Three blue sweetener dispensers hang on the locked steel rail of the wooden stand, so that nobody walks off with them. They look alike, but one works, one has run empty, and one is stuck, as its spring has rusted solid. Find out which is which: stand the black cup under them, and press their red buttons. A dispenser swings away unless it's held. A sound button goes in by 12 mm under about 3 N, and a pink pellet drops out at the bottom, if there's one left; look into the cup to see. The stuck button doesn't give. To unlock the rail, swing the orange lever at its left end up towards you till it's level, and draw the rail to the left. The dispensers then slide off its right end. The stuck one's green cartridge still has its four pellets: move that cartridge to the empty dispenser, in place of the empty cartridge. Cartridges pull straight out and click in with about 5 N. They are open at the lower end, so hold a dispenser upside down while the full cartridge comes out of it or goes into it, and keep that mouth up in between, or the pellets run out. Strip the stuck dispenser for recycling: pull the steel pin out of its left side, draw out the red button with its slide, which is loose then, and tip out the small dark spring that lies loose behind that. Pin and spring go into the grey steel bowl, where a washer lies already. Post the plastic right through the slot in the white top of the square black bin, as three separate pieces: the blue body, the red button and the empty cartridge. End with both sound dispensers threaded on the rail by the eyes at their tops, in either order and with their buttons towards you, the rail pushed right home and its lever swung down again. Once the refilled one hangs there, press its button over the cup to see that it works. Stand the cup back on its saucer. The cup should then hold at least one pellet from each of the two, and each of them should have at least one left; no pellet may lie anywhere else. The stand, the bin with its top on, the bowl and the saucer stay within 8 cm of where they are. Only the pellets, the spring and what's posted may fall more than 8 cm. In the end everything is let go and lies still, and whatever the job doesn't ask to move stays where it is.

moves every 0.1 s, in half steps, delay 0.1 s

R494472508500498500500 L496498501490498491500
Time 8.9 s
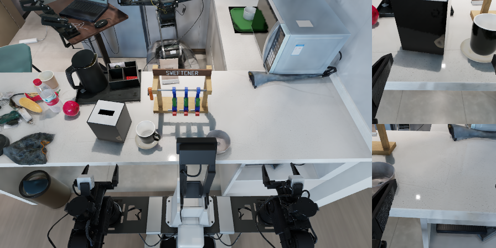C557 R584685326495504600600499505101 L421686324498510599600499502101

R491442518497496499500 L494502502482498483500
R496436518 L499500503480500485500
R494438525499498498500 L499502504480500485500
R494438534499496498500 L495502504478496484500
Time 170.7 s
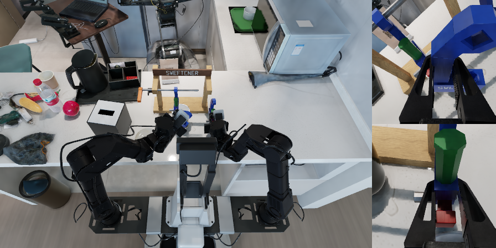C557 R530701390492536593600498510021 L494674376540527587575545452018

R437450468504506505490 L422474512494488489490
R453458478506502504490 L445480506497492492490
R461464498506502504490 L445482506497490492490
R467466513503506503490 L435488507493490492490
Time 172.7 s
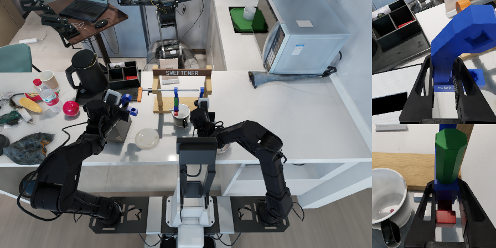C557 R516692398499534594600499502021 L437666384523533592594517470018

L415500512495486491490
L442502509496490495490
L442506509494490494490
L440506510493492492490
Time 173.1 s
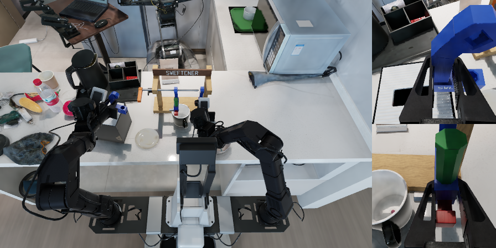C557 R516691398499534594600499502021 L425665386520533592596511475018

L430504513496488493490
L448504509496492495490
L458506506494494496490
L462506506494494496490
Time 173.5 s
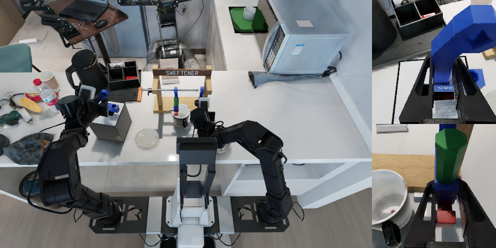C557 R516691398499534594600499502021 L415665387517535592598507479018

L466504507496494495490
L472506505496496495490
L482506502
L486510503
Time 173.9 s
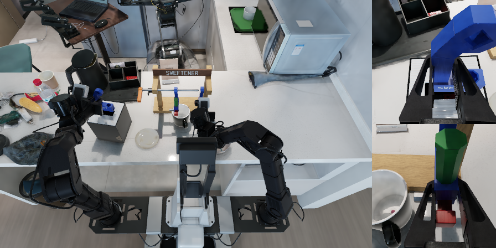C557 R516691398499534594600499502021 L410665388515536592598504482018

L490514501
L488518502497496499490
L489522499
L491524499
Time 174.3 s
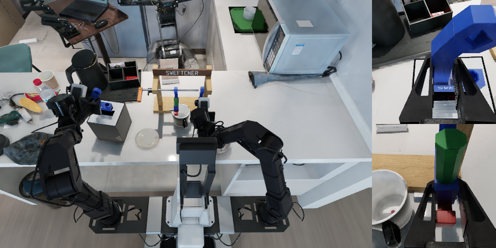C557 R516691398499534594600499502021 L408665389515535592598504482018

L493518498
L496512499
L497510499
L497508499
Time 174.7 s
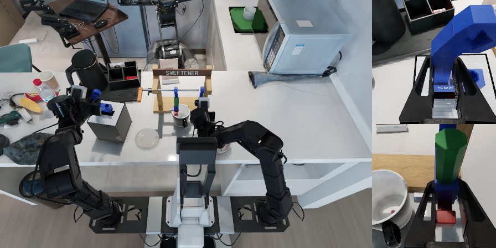C557 R516691398499534594600499502021 L407667389514536592598504483018

L497508499
L497508499
L497506499
L499504498
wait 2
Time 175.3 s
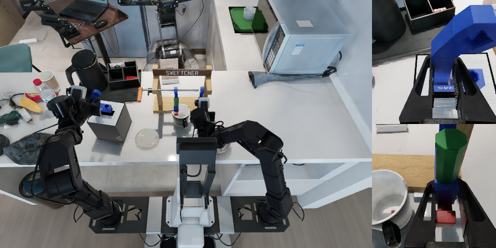C557 R516691398499534594600499502021 L407668389514536592599504484018

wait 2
L500506500499500498490
L502512499499498498490
L503514501
L504514501
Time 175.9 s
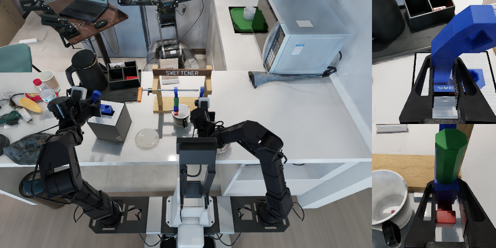C557 R516691398499534594600499502021 L407669389514537592599503484018

L504514501
L504512501
L504512501
L505514503
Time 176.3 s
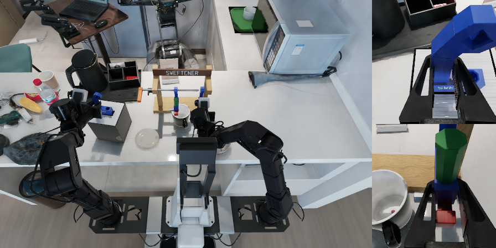C557 R516691398499534594600499502021 L407671388513537592599503485018

L505512503
L504514501
L503512501
L504512501
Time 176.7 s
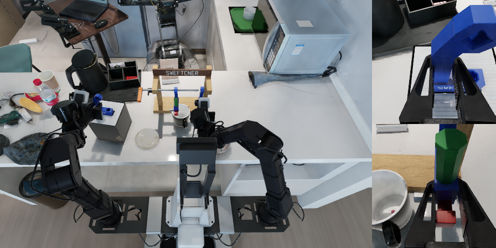C557 R516691398499534594600499502021 L407674389513537592599503485018

L503512501
L504514501
L503512501
L504514501
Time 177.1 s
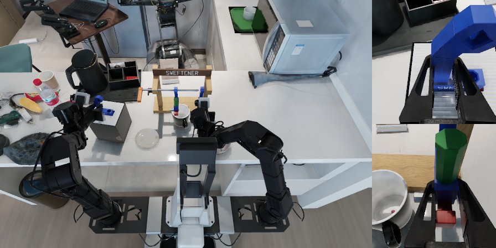C557 R516691398499534594600499502021 L407676389513537592599503485018

L503514503
L504512501
L504512501
L504514501
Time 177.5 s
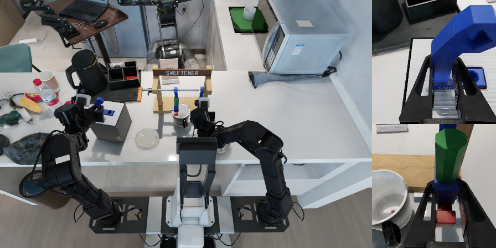C557 R516691398499534594600499502021 L407679389513537592599502485018

L504512501
L504514501
L505514503
L505512503
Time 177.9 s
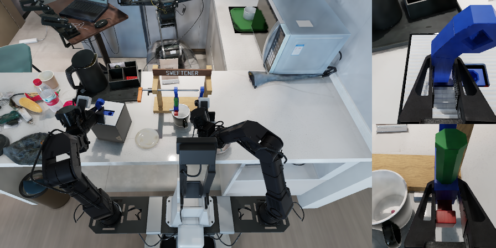C557 R516691398499534594600499502021 L407681389513536592599503485018

L504508501
L504502501
L504498501
L503498501
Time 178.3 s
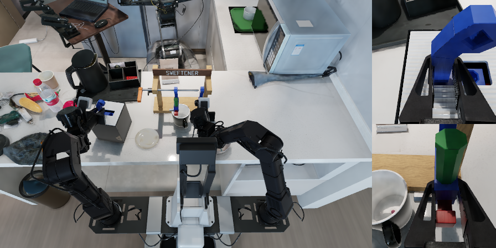C557 R516691398499534594600499502021 L407683389514537592599502484018

L503498501
L503498501
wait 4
L500500500500500500521
L500500500500500500521
L502500499499500498517
hold
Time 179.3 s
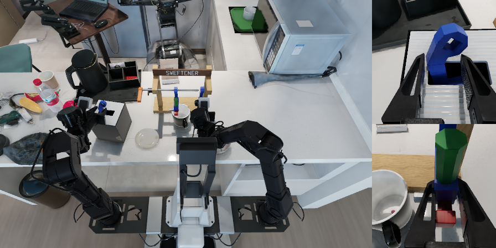C557 R516691398499534594600499502021 L407682389513537592599502485037

hold
hold
hold
R497500499 L497478480
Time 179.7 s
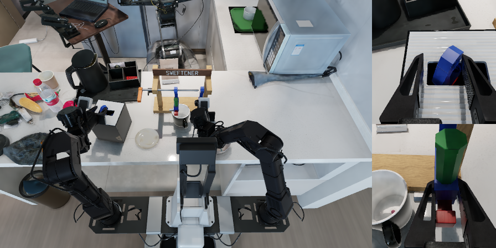C557 R516691398499534594600499502021 L407682389513537592599502485038

R495500497 L496456461
R495500497 L492452469
R489502497 L515448480497496503494
R482504498 L538452481486494503494
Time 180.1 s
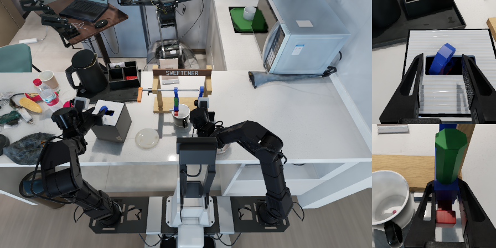C557 R516690398499533594600499502021 L408678383514539591599501485037

R482506498 L542450488492498503500
R483508499 L551450494492500503500
R481508500 L559462495484496501500
R476506498 L571458497484498501500
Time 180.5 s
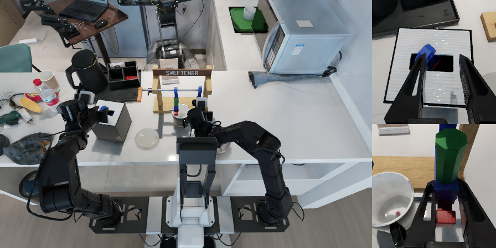C557 R514690398500533594600499500021 L415671381509549586599500490033

R474502498 L575454498484500501500
R477500499 L576458500481498500500
R481500500 L575462502481498500500
R487502500 L575466502480500503500
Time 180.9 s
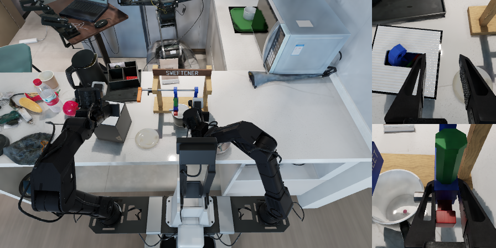C557 R510691397499534594600499502021 L428663380505560579600499494033

R494500500 L574468500478500503500
L573468503479498501500
L566474507481498500500
L558484510484500501500
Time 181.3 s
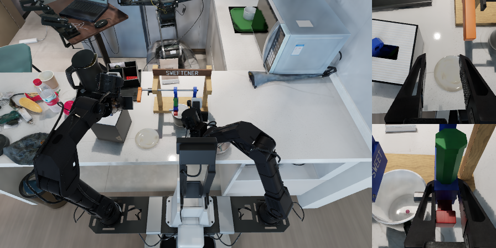C557 R509691397499534594600499502021 L441656378503571570600498498033

L548490511486500503500
L530496509491500503500
L518510515492498503500
L510518516494498500500
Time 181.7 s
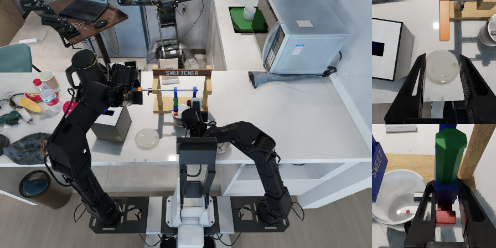C557 R509691397499534594600499502021 L449654379502577564600499499033

L508522516494498500500
L505518515494498500500
L505516515
L504516513496498499500
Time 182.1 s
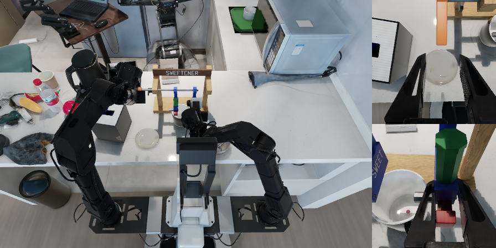C557 R509691397499534594600499502021 L450657382500579562600499500033

L503516514494498500500
L502514512
L499510511
L497506505
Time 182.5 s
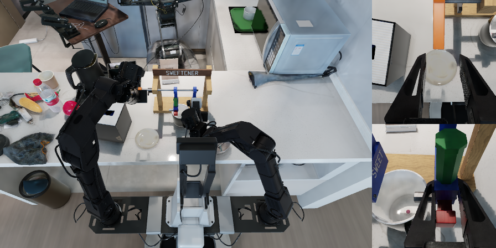C557 R509691397499534594600499502021 L451659383500580560600499500033

L497502505
L497502505
L497502503
L497502503
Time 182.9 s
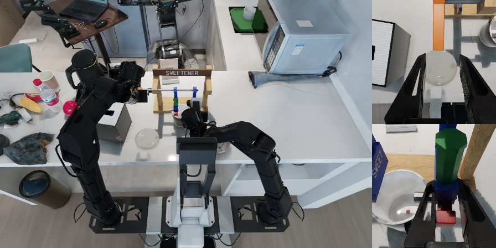C557 R509691397499534594600499502021 L451659384500580560600499501033

hold
hold
hold
hold
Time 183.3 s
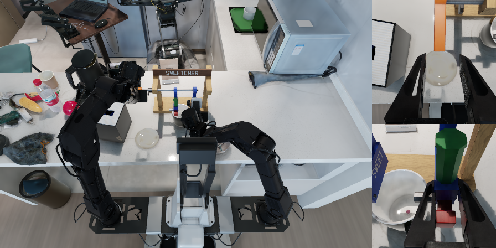C557 R509691397499534594600499502021 L451660384500581559600499501033

hold
R481502500
R462502500
R460502501
R473502501
R489502499499500498518
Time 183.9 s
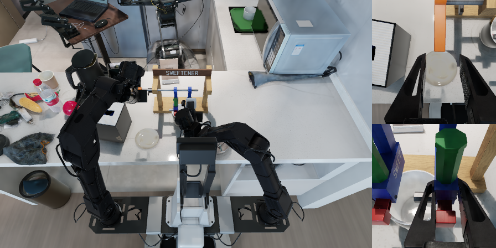C557 R503691397498534594600499502021 L451659384500580559600499501033

R498502501499500498518
R502502499499500498514
R504508499
R504510499
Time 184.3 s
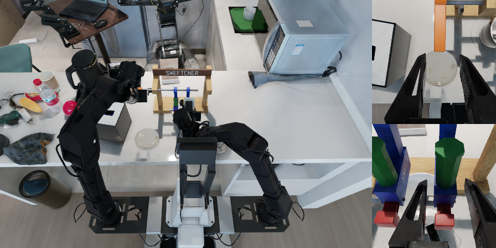C557 R501690397498532595600500502037 L451659384500581559600499501033

R504510499
R504508499
R503496472
R502486444
R504480431500486500500
R511480433500474500500
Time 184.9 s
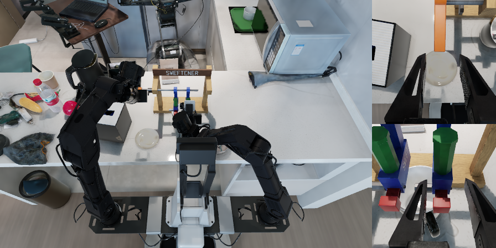C557 R502688391497533594600500503037 L451659384500581559600499501033

R538496443502472499500
R550506454503476501500
R549514464500482500500
R544514475499488498500
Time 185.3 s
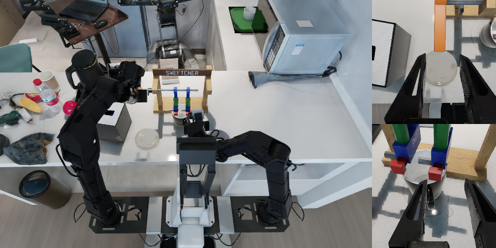C557 R506686380479531593598501522037 L451659384500581559600499501033

R538510481500490500500
R530510483500492500500
R527508487499494498500
R521508489499494498500
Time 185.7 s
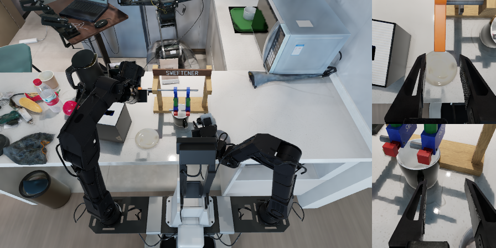C557 R512688376472531591596501529037 L451659384500581559600499501033

R518504492500496500500
R516506492500496500500
R516506492500496500500
R519506494500496500500
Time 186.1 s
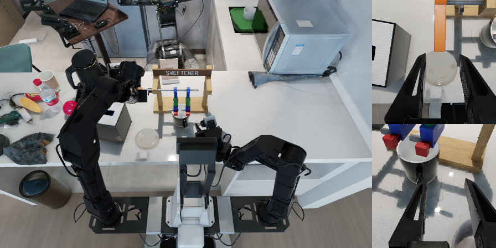C557 R515689374468531590594501533037 L451659384500581559600499501033

R515504495
R510502499
R504502501
R504502501
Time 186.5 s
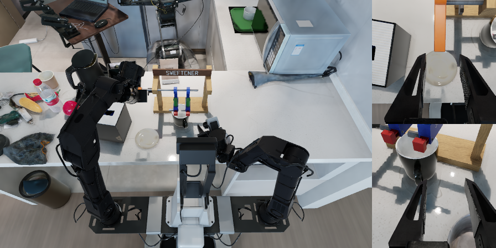C557 R516689373466531589594501535037 L451659384500581559600499501033

R504502501
R504502501
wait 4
L495490491501502502500
L490480484501506502500
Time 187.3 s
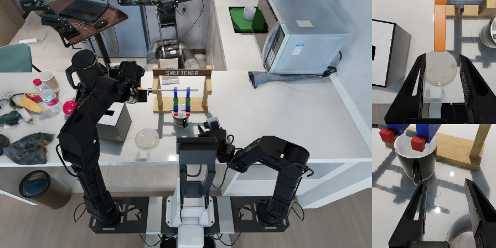C557 R517689373467531589594501535037 L450659384500581559600500501033

L472490491499516503500
L455504498499524504500
L435520501496526506500
L429528501494530506500
